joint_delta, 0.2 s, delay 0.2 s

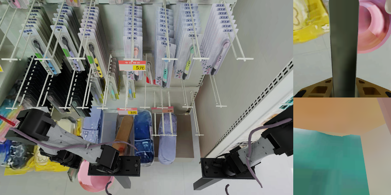R joints -65 91 95 -59 -48 -48, 272 -511 813, 85 -3 -53, -1 -100 3, 94. L joints 78 134 35 13 0 89, 47 461 315, 0 6 -100, -21 -98 -6, 18. Camera -175 89 1372, 50 2 -87, 3 -100 -1

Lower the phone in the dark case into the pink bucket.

L505666513621554438482
